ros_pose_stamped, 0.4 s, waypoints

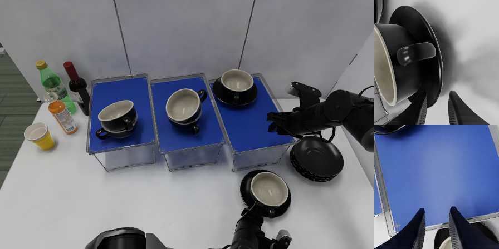R 394 -236 207, 42 28 -86, -8 -94 -34, 23. L 210 -169 48, 66 -34 -67, -59 32 -75, 21. Camera 1 8 732, 61 0 -79, 0 -100 0
right_pose: {position: {x: 0.3941, y: -0.2359, z: 0.2066}, orientation: {x: -0.962, y: 0.076, z: -0.207, w: 0.161}}
right_gripper: {position: 0.0230}
left_pose: {position: {x: 0.2099, y: -0.1694, z: 0.0478}, orientation: {x: -0.470, y: 0.783, z: -0.347, w: 0.215}}
left_gripper: {position: 0.0214}

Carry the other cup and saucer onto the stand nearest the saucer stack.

right_pose: {position: {x: 0.3496, y: -0.2650, z: 0.1884}, orientation: {x: -0.946, y: 0.127, z: -0.181, w: 0.237}}
right_gripper: {position: 0.0223}
left_pose: {position: {x: 0.2024, y: -0.1814, z: 0.0460}, orientation: {x: -0.461, y: 0.786, z: -0.355, w: 0.208}}
left_gripper: {position: 0.0224}
